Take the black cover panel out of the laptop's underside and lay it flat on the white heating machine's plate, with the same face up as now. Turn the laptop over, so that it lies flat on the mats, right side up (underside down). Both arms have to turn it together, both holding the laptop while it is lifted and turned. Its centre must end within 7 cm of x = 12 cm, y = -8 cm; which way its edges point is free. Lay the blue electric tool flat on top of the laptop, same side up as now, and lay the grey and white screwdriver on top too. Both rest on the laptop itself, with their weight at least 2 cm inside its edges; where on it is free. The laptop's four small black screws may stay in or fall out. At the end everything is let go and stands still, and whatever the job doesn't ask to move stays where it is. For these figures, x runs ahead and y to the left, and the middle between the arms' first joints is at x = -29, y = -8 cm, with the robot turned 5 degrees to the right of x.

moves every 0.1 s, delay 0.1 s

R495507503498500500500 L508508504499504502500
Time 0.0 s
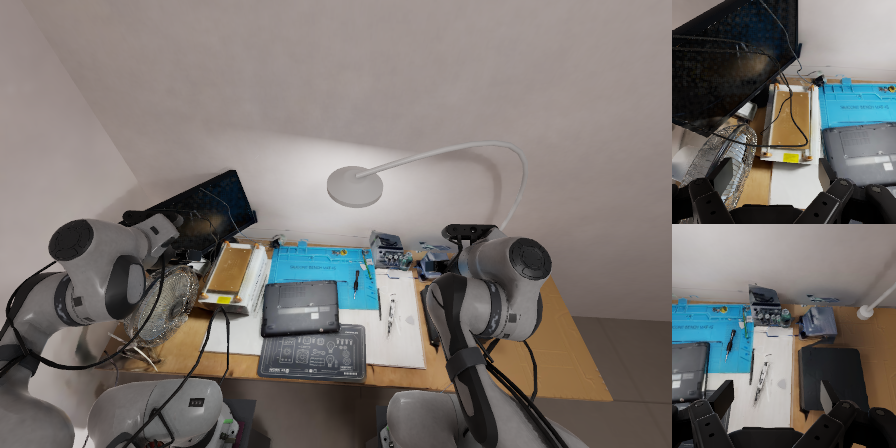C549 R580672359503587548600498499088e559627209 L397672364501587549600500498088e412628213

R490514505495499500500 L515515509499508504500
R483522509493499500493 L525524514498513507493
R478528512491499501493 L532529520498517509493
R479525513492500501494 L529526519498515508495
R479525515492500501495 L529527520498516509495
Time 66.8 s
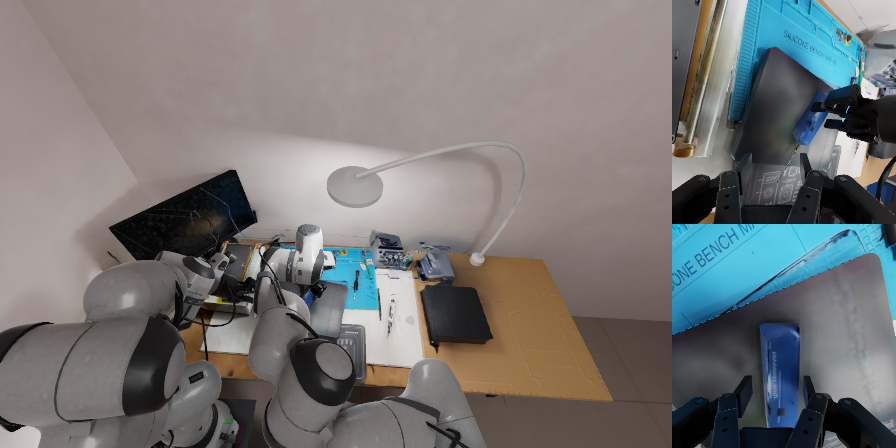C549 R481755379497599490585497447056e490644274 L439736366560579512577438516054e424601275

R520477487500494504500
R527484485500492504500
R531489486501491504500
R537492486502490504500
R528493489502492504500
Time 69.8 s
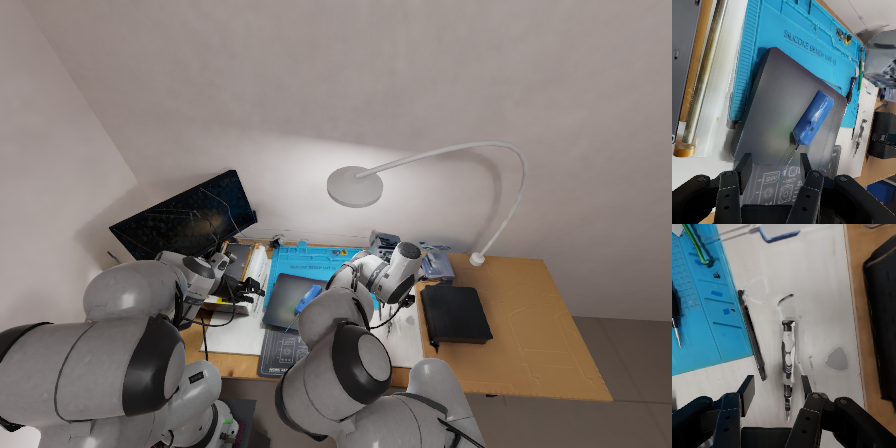C549 R558754366503600497597496476051e500631279 L439736366560579512577438516054e424601275

R504507501503498504500
R504507501503498504500
R504507501503498504500
R503507502503498504500
R500506502502498504500
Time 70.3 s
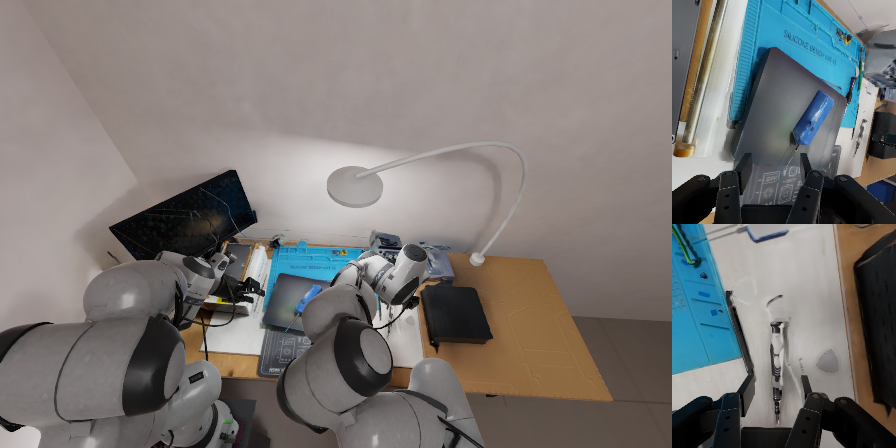C549 R562756365503600498597496476051e500631281 L439736366560579512577438516054e424601275

R497505502502498504500
R495504503503498503500
R493504503503498503500
R493504503503498503500
R493503503503498503500
R493503503503498503500
R493503503503498503500
R493503503503498503500
R493503503503498503500
R493503503503498503500
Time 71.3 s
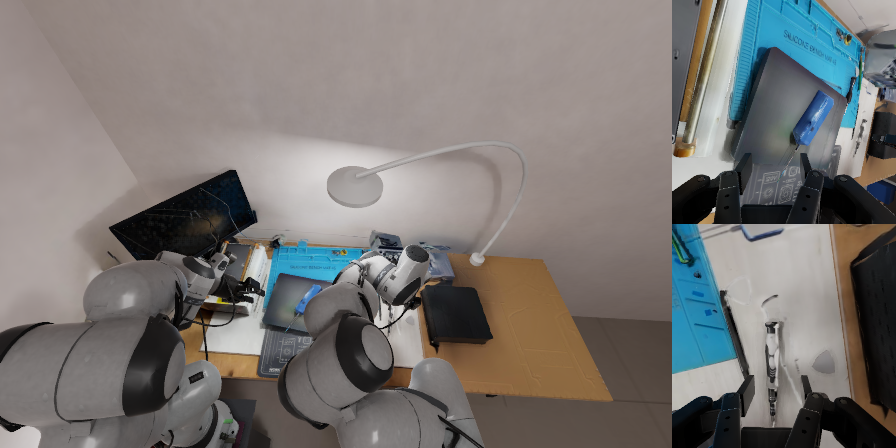C549 R563756365503600498597497476051e501630282 L439736366560579512577438516054e424601275

R494503502502499503500
R496502500501499503500
hold
hold
hold
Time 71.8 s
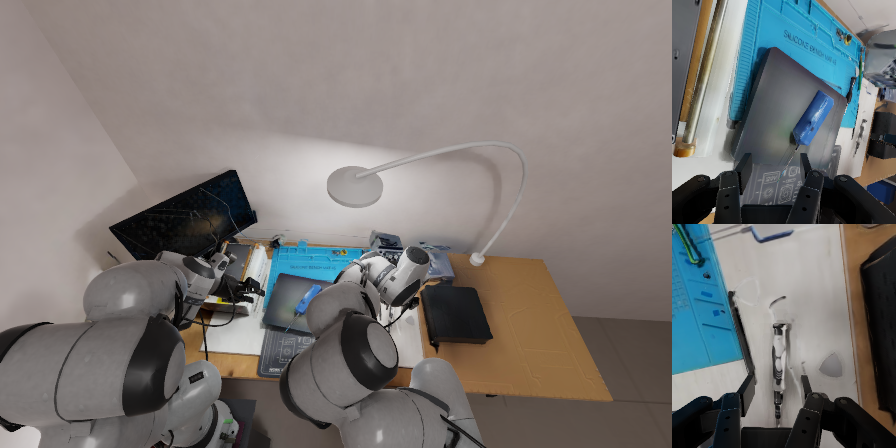C549 R561757366501600500598499478051e502629283 L439736366560579512577438516054e424601275

hold
hold
hold
hold
hold
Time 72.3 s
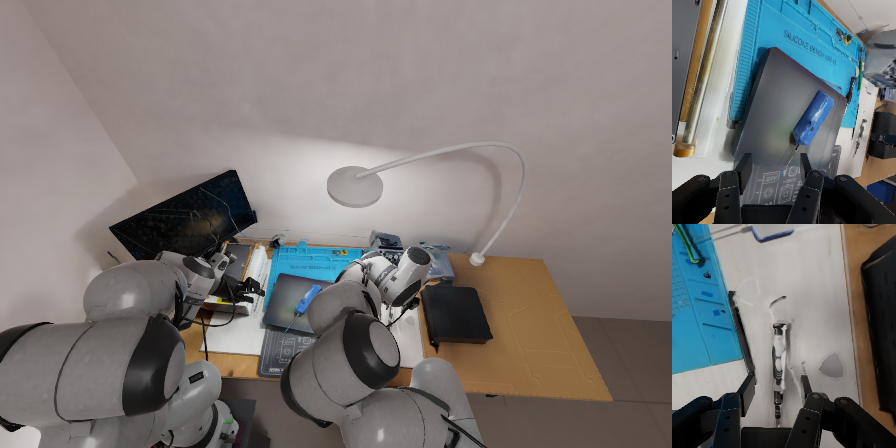C549 R561757366500600500597500478051e502628283 L439736366560579512577438516054e424601275

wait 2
R500505500500501500500
R500511500500502500500
R500519500
R500523499500503499500
R500519500
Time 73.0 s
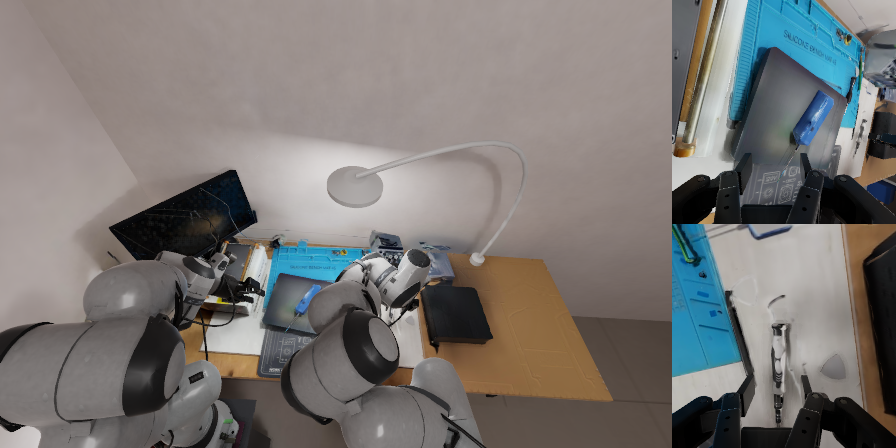C549 R561761365500600500597501476051e502629285 L439736366560579512577438516054e424601275

R500516502
R500514504
R500513505
R500513505
R500512506
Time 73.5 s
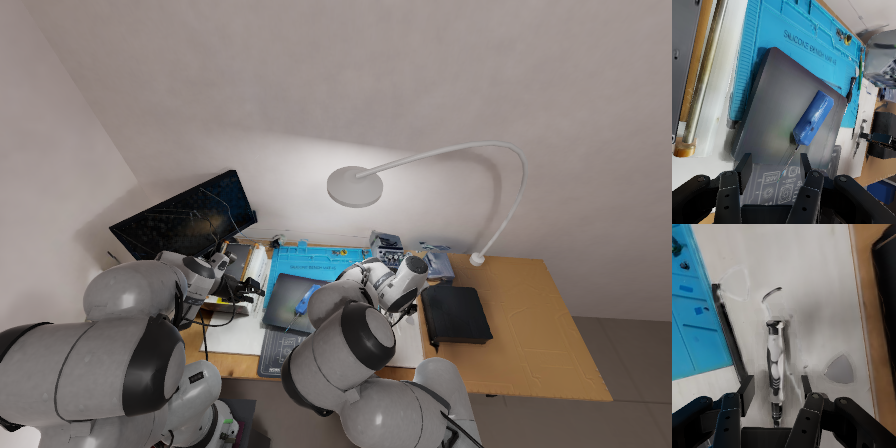C549 R561766364499600500597501474051e502631289 L439736366560579512577438516054e424601275

R501511506
R501511506
R502510506
R503508505500500498460
R503506505500500498460
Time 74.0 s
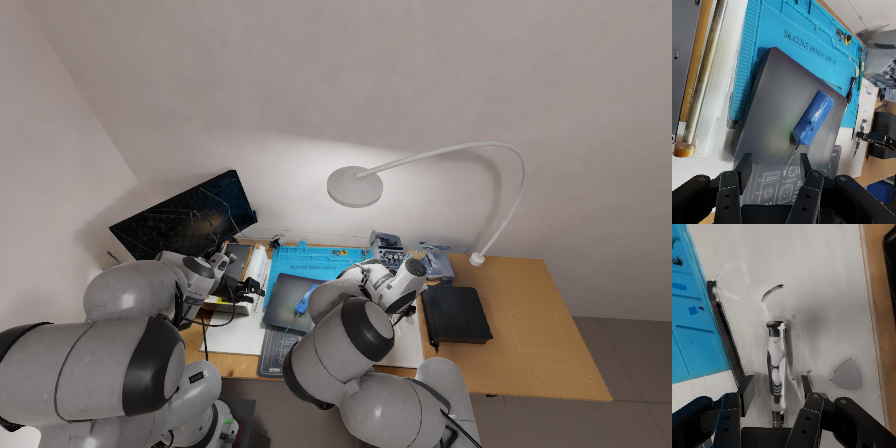C549 R560770364498600500596502474049e502631291 L439736366560579512577438516054e424601275

R503504505500499498460
R503503506500499498461
R503502506500499498472
R503502506500500498481
R503502505499500498482
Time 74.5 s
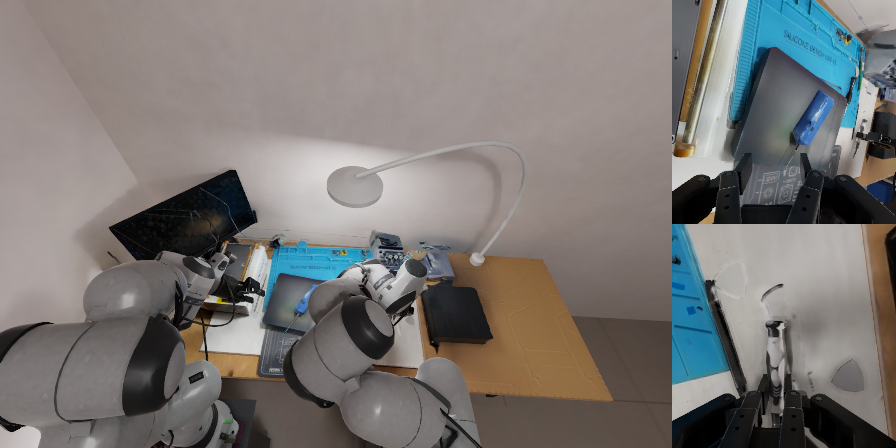C549 R561770365498600501596502474018e502632292 L439736366560579512577438516054e424601275

R503502505499500498482
R503502505
R503502505
R503502504
R503502504
R502502502
R501502500
R501502499
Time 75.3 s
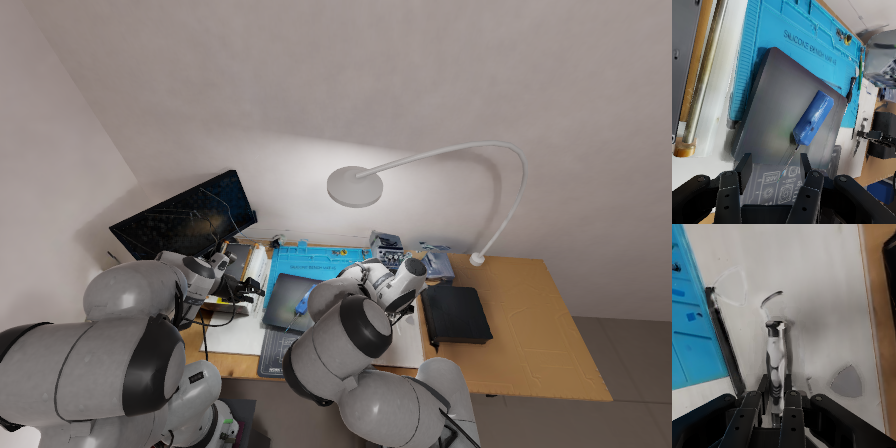C549 R561770366499600501597501474018e502632292 L439736366560579512577438516054e424601275

R500502499
R500502499
R500502499
R500502499
R500502498
R500497499
R500491499
R496481499
R492472500
R480464500
R468461498
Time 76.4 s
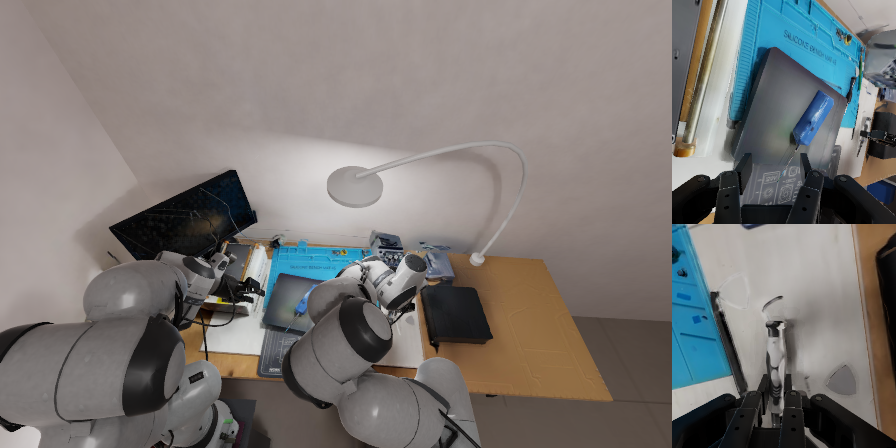C549 R561765368500600500597500475018e501632288 L439736366560579512577439516054e424601275

R457466496
R452471493499502500490
R454478492
R455484492499503500490
R455488494499504500490
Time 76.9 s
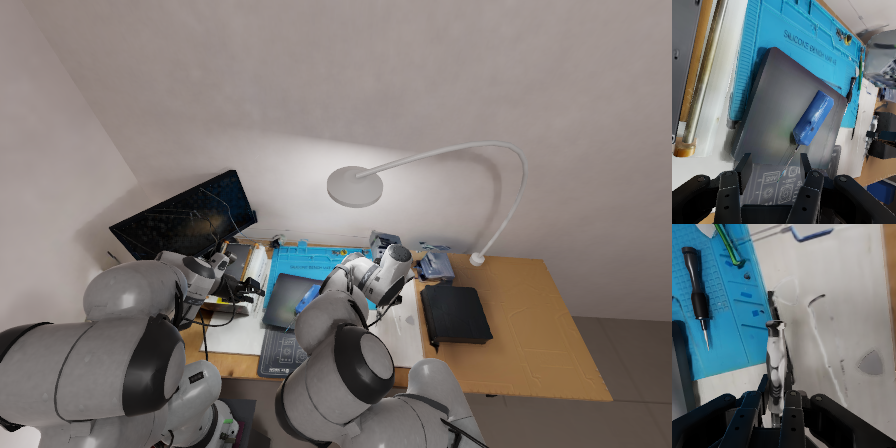C549 R544756369500600501597501475018e500630275 L439736366560579512577439516054e424601275

R457491495499505499490
R456493496498505499490
R455494497498505498490
R455496497498505498490
R454498497499505498490
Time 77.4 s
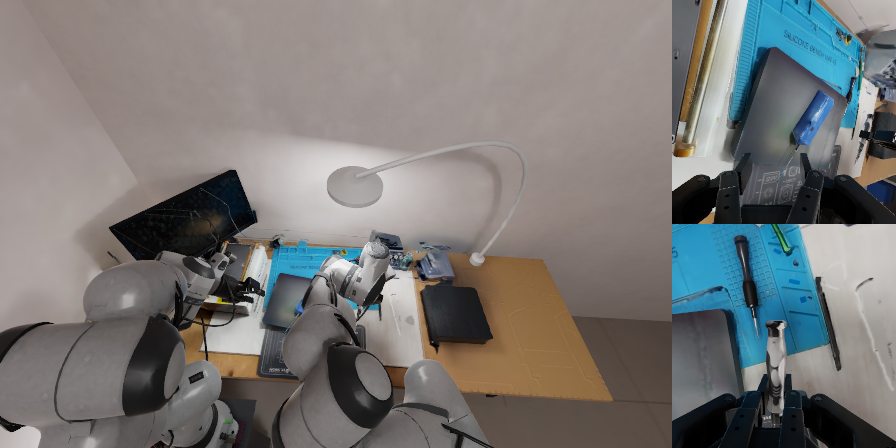C549 R526754369498600501595502470018e499631268 L439736366560579512577439516054e424601275

R454500497499504497490
R454500497499504497490
R454501498499505497490
R456502499499505497490
R462502499499504498490
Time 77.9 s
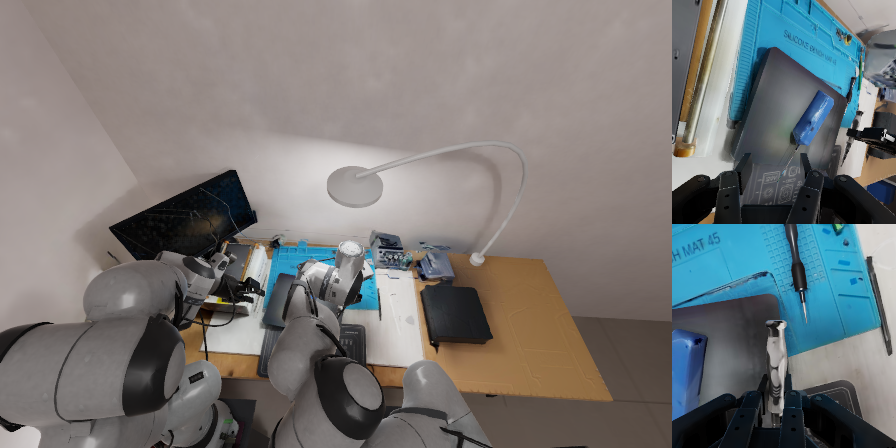C549 R510755370498600501594502467018e497633264 L439736366560579512577439516054e424601275

R469505499499504498490
R475507499499504498490
R480507499500504498490
R486510500500503499490
R491510501
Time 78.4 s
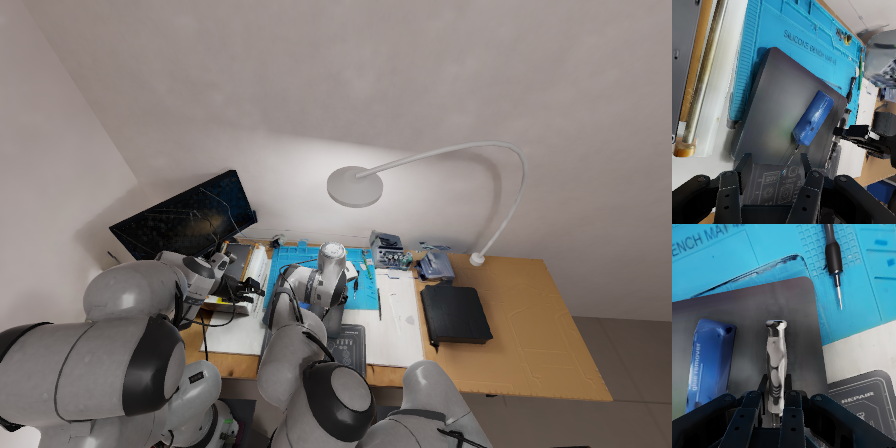C549 R499758369500600500594500465018e495637263 L439736366560579512577439516054e424601275

R495510502
R497509504
R497508504
R497508504
R497508504
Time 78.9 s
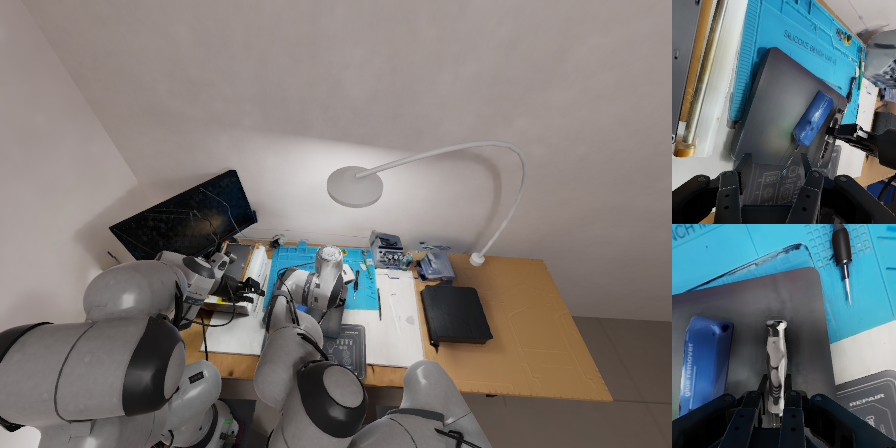C549 R498762369500600499593499464018e493639263 L439736366560579512577439516054e424601275

R497506505
R497503505
R497501505
R497501505
R497501505
R497501505
R497501505
R497500505
R497500505
R497500505
R497500505
R497500505
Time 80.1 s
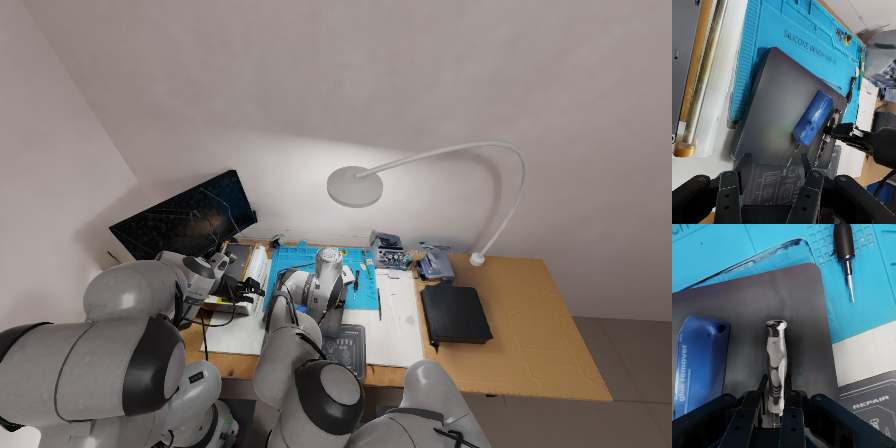C549 R498763369500600499593500463018e493640264 L439736366560579512577439516054e424601275

R498500504
R499500502
R499500502
hold
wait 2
R500500501500500500514
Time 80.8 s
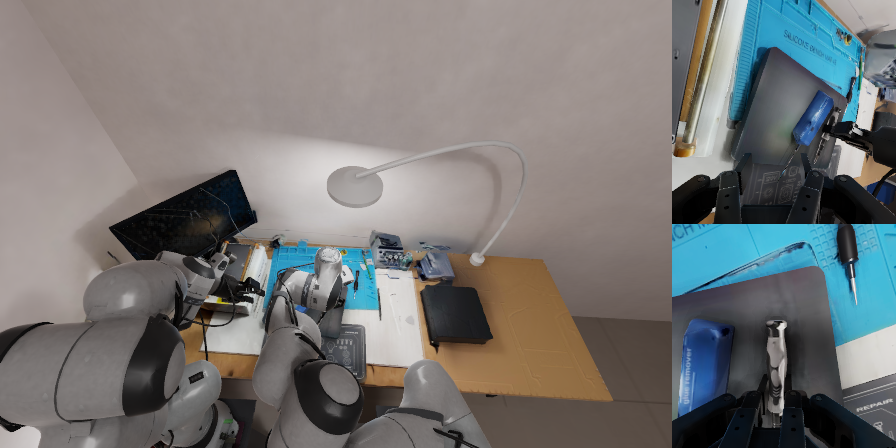C549 R497763370500600500593500463018e492641264 L439736366560579512577439516054e424601275

R500500501500500500513
R500500501500500500513
R501500500500500500505
R501499498
R501499497
